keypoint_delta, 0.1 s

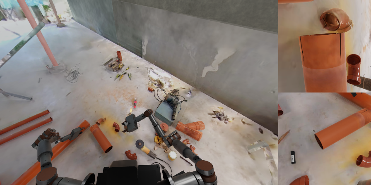R -148 1006 483, -77 61 -16, -21 -1 98, 72. L -701 1314 595, 37 61 70, 54 -75 37, 72. Camera 1486, 0 73 69, 100 0 0

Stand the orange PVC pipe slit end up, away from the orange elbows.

R500502498500500500499500499 L517494504497491505511498500
